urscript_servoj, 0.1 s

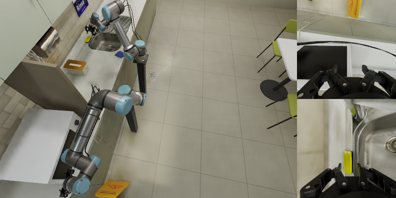R joints 59 -59 103 -162 -73 -118, 714 -497 82, 53 1 -85, -85 -1 -53, 58. L joints 170 -54 73 -125 -132 66, 178 1055 228, 70 9 -71, -14 99 -1, 88. Camera -353 928 1293, 10 -47 -87, -98 -21 0
servoj([1.0212, -1.0292, 1.7973, -2.8270, -1.2781, -2.0598]) # right
rq_move(85) # right
servoj([2.9694, -0.9467, 1.2730, -2.1770, -2.3063, 1.1484]) # left
rq_move(0) # left

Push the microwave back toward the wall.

rq_move(86) # right
servoj([2.9758, -0.9485, 1.2765, -2.1709, -2.3081, 1.1566]) # left
